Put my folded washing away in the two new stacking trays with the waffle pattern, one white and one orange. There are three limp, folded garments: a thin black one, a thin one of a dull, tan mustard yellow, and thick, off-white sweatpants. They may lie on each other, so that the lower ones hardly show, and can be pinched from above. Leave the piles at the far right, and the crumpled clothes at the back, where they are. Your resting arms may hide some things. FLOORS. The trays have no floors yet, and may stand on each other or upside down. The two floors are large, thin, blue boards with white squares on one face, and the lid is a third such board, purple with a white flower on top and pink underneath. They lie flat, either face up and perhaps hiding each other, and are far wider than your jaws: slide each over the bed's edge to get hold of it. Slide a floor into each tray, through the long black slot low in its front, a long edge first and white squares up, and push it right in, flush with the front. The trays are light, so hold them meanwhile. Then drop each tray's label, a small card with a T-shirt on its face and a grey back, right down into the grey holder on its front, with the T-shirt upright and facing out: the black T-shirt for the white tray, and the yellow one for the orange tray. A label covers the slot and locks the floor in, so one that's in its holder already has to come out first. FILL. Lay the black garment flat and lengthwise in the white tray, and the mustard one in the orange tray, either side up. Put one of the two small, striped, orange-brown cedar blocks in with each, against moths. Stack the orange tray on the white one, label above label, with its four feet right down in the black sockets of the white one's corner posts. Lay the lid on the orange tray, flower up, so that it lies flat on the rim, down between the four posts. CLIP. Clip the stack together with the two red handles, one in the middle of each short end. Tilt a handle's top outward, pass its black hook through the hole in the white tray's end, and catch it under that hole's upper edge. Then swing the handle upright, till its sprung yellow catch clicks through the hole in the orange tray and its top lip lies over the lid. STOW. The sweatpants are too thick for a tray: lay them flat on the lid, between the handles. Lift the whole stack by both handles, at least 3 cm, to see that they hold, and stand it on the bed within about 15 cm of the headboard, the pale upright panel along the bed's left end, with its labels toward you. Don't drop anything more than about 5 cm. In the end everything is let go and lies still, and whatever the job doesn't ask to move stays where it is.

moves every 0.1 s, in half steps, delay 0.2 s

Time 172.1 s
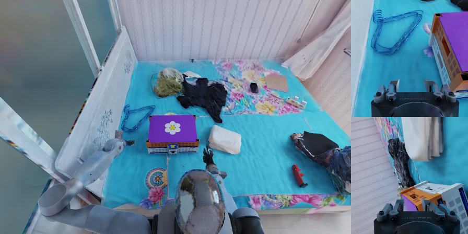C548 R566763412502531595458587473037e592776265 L414763428505574567600497496053e381687297

R641498483485522521500e486504498
R640504477483522521500
R641512472483522519500
R639510471485520519500e501502516
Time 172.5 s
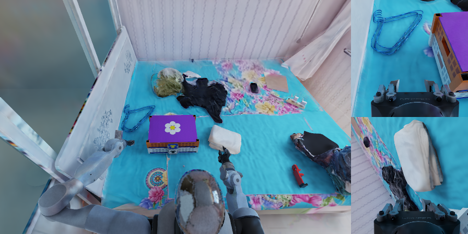C548 R590764408509543590443576469038e592776264 L414763428505574567600497496053e381687297

R638522465483520519500e495504519
R638524463483522519500
R637526461483522519500
R637528461483522519500e529494530
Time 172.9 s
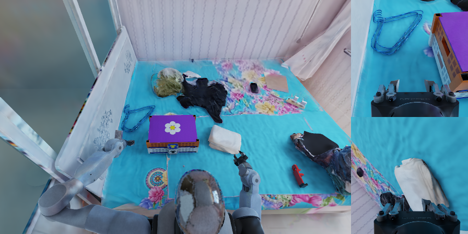C548 R617768401514556582429563469038e595776267 L414763428505574567600497496053e381687297

R637530459481522519500e532492533
R633530460483520521500
R635528459483522521500
R635534457481522519500
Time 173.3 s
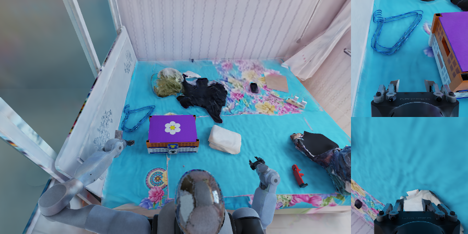C548 R644774393516568572417548472038e604773272 L414763428505574567600497496053e381687297

R635532459481520519500
R633534458481520521500
R635534457481522521500
R633536456481522521500e581440511
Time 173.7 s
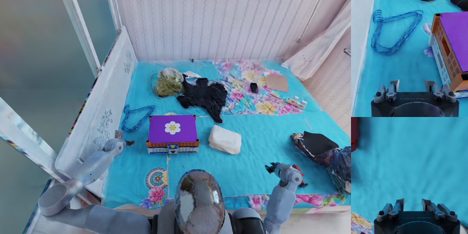C548 R674781383514580558407531480038e620764276 L414763428505574567600497496053e381687297

R631536456482522523500e583430511
R634540451481522521500
R626540455481520521500
R620540456481520521500
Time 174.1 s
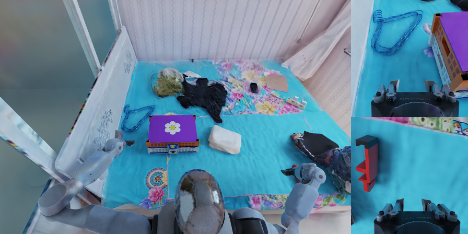C548 R698786376511588547402517490038e634752280 L414763428505574567600497496053e381687297

R601534463485518519500e560410543
R582530468487514518500e550412544
R556524472490510512500
R534516484495508509500
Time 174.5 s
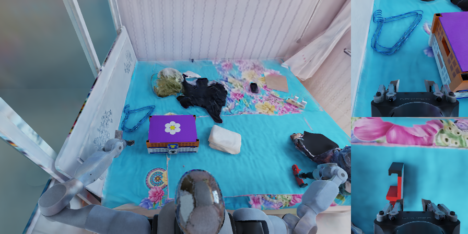C548 R719791369504593536400505499038e644738288 L414763428505574567600497496053e381687297

R511512494
R506502497
hold
hold
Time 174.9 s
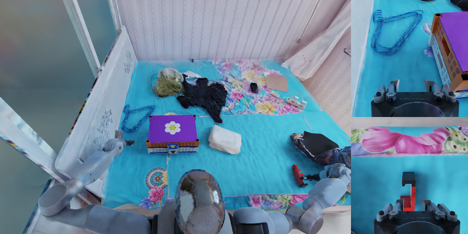C548 R723793367502594533400501503038e648731293 L414763428505574567600497496053e381687297

hold
R500514502
R499530504
R494526503
R494524503
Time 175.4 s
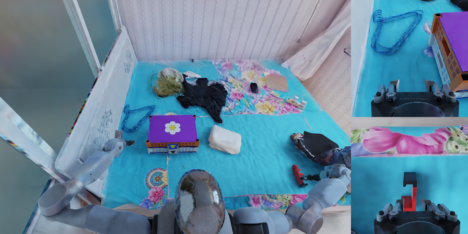C548 R724796367503594534400502503038e647731294 L414763428505574567600497496053e381687297

R501522504
R496526503
R496516501
R498512502
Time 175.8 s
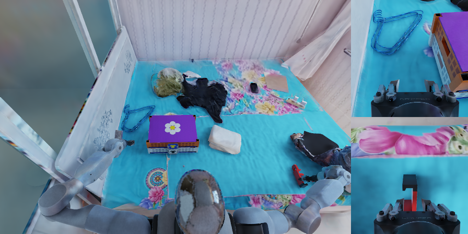C548 R724800367502594533400501503038e647732295 L414763428505574567600497496053e381687297

R499514504
R496518503
R496518503
R496518503
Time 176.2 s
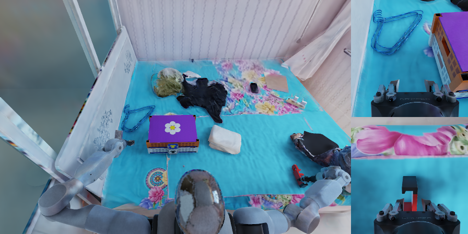C548 R724803368502594534400501503038e646732296 L414763428505574567600497496053e381687297

R496512503
R496506501500498500462
R498502500500498500462
R498502500500500500474
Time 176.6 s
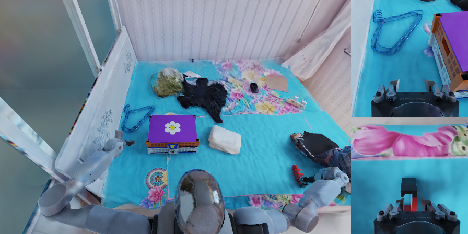C548 R724804368502594534400501502026e646733296 L414763428505574567600497496053e381687297

R498502500500500500492
R498502500500500500492
R498502500500500500492
hold
